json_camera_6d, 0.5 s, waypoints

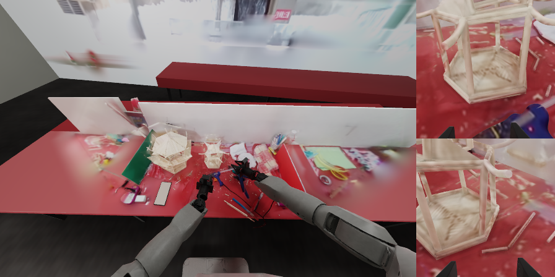R 187 180 942, -66 -36 66, 73 -49 47, 38. L -2 250 868, 22 -52 82, 97 19 -13, 34. Base. Camera 904, 0 -68 -73
{"right": {"position": [0.187, 0.180, 0.942], "rotation": [-0.156, -0.793, -0.589, 0.733, -0.493, 0.468], "gripper": 0.038}, "left": {"position": [-0.002, 0.250, 0.868], "rotation": [0.088, -0.830, -0.551, 0.972, 0.192, -0.133], "gripper": 0.034}, "base": [0.000, 0.000, 0.000]}

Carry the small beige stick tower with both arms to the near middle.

{"right": {"position": [0.166, 0.166, 0.958], "rotation": [-0.156, -0.784, -0.601, 0.730, -0.501, 0.465], "gripper": 0.040}, "left": {"position": [-0.005, 0.240, 0.895], "rotation": [0.040, -0.830, -0.557, 0.987, 0.119, -0.106], "gripper": 0.036}, "base": [0.000, 0.000, 0.000]}
